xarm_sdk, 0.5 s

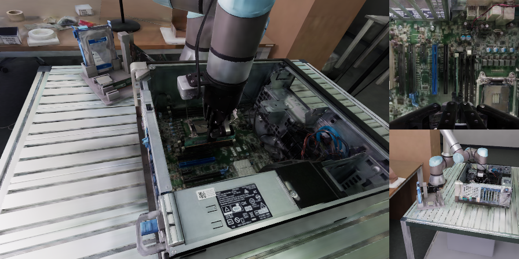R 411 -99 71, 1 2 -100, -100 1 -1, 2. Camera 686 -271 417, -63 29 -72, 29 95 13
arm.set_servo_cartesian([410.9, -99.2, 70.8, -179.6, 0.9, -90.4])
arm.set_gripper_position(19)

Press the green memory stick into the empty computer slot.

arm.set_servo_cartesian([410.3, -98.8, 65.6, -179.7, 0.9, -90.5])
arm.set_gripper_position(0)
